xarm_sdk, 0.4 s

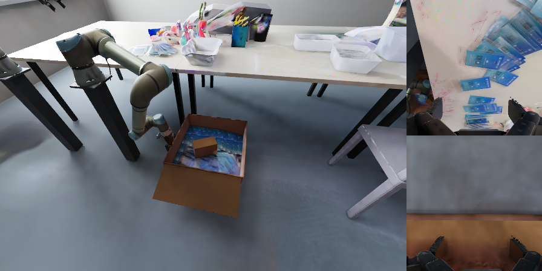R 15 -729 -545, -2 -24 -97, 100 -5 0, 87. L 416 93 274, 3 -57 -82, 100 6 0, 88. Camera -739 -1131 450, 68 15 -72, 20 -98 -2
right.set_servo_cartesian([15.0, -728.7, -545.4, -179.8, 14.0, 87.0])
right.set_gripper_position(848)
left.set_servo_cartesian([416.0, 93.5, 274.3, -179.8, 35.1, 93.5])
left.set_gripper_position(850)

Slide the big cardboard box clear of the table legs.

right.set_servo_cartesian([10.0, -725.8, -568.7, -179.8, 14.3, 87.0])
right.set_gripper_position(850)
left.set_servo_cartesian([415.8, 93.6, 274.1, -179.8, 35.2, 93.5])
left.set_gripper_position(847)
